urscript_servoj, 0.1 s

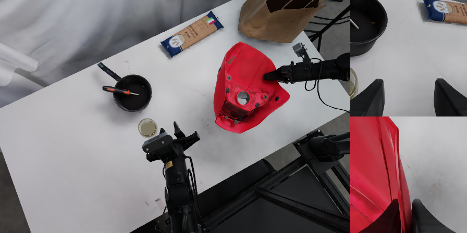R joints -14 84 -42 66 52 -31, 320 -217 174, 47 62 -63, -23 -60 -77, 7. L joints -22 65 -42 -3 19 -20, 317 187 245, 75 -28 -60, -10 -94 31, 39. Camera 233 214 896, 17 -9 -98, -49 -87 0
servoj([-0.2447, 1.4724, -0.7323, 1.1596, 0.9000, -0.5396]) # right
rq_move(236) # right
servoj([-0.3787, 1.1325, -0.7285, -0.0453, 0.3283, -0.3484]) # left
rq_move(154) # left

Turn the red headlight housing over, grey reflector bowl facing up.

servoj([-0.2820, 1.4207, -0.6685, 1.2892, 0.9429, -0.5645]) # right
rq_move(255) # right
servoj([-0.4637, 1.1049, -0.7625, -0.0566, 0.3539, -0.4340]) # left
rq_move(153) # left
